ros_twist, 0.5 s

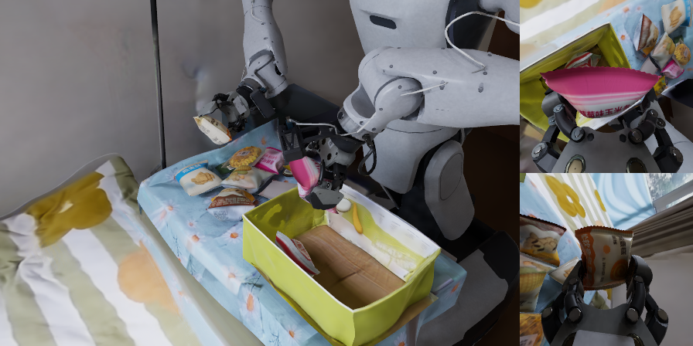R 401 -228 193, 92 32 -23, 35 -44 83, 75. L 380 104 219, 30 -37 -88, -43 -87 22, 115. Camera 847 598 711, -48 -67 -57, -81 58 0

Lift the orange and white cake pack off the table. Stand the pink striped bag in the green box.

right_twist: {linear: {x: 0.036, y: 0.042, z: 0.022}, angular: {x: 0.07, y: -0.22, z: -0.37}}
right_gripper: {position: 0.073}
left_twist: {linear: {x: 0.017, y: 0.083, z: -0.054}, angular: {x: -0.01, y: -0.24, z: 0.26}}
left_gripper: {position: 0.113}
